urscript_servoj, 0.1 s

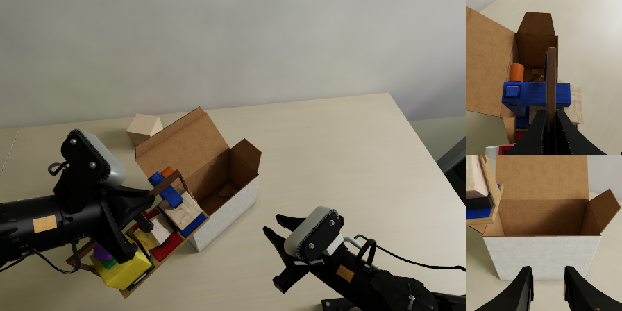R joints 74 41 -19 -64 34 80, 166 -127 248, 70 55 -46, 61 -79 -1, 29. L joints -41 58 -59 -9 49 11, 195 87 347, 47 -57 -67, -77 -63 0, 7. Camera 4 -34 723, 57 -5 -82, -9 -100 0
servoj([1.2872, 0.7156, -0.3265, -1.1135, 0.6002, 1.3888]) # right
rq_move(181) # right
servoj([-0.7231, 1.0070, -1.0276, -0.1616, 0.8596, 0.1936]) # left
rq_move(238) # left

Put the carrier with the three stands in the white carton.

rq_move(179) # right
servoj([-0.7324, 1.2348, -1.1825, -0.1812, 0.8089, 0.2282]) # left
rq_move(255) # left
